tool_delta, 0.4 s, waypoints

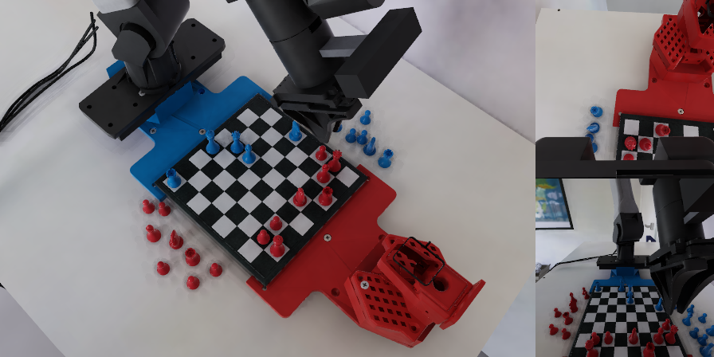R 70 492 314, 49 80 -35, -60 3 -80, 17. Camera 560, 0 89 45, 100 0 0

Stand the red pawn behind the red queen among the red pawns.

R481507523496494499500
